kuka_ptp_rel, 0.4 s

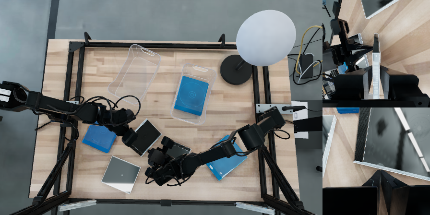R joints 27 141 96 -12 37 42, -156 75 10, 34 67 -66, 89 -45 0, 0. L joints -7 80 30 1 19 -65, -98 145 79, -40 -58 -71, 47 53 -70, 10. Camera -146 25 1012, 20 0 -98, 2 -100 0

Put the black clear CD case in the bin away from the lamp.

R: PTP_REL {A1 2.39, A2 -4.58, A3 -4.01, A4 -1.70, A5 3.22, A6 3.03}
L: PTP_REL {A1 5.96, A2 -6.76, A3 2.90, A4 -10.86, A5 2.38, A6 2.90}
L: GRIP(0.0)
